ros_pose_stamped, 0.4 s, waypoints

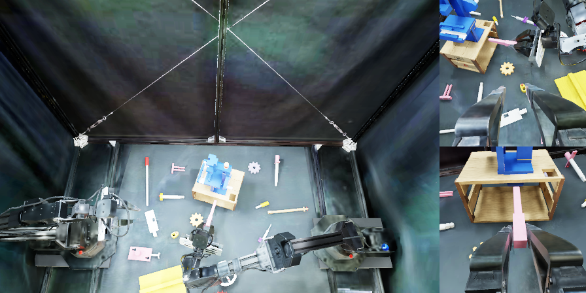R 59 25 84, 93 -27 -25, -27 -96 0, 13. L 35 250 263, 9 -83 -54, -99 -6 -9, 23. Camera -214 21 1231, 45 -3 -89, 0 -100 3
right_pose: {position: {x: 0.0593, y: 0.0247, z: 0.0844}, orientation: {x: 0.784, y: -0.110, z: 0.605, w: 0.084}}
right_gripper: {position: 0.0129}
left_pose: {position: {x: 0.0350, y: 0.2496, z: 0.2634}, orientation: {x: 0.625, y: -0.618, z: 0.372, w: 0.300}}
left_gripper: {position: 0.0226}

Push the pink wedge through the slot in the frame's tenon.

right_pose: {position: {x: 0.0771, y: 0.0200, z: 0.0848}, orientation: {x: 0.782, y: -0.114, z: 0.608, w: 0.079}}
right_gripper: {position: 0.0000}
left_pose: {position: {x: 0.0350, y: 0.2498, z: 0.2627}, orientation: {x: 0.622, y: -0.619, z: 0.374, w: 0.299}}
left_gripper: {position: 0.0231}
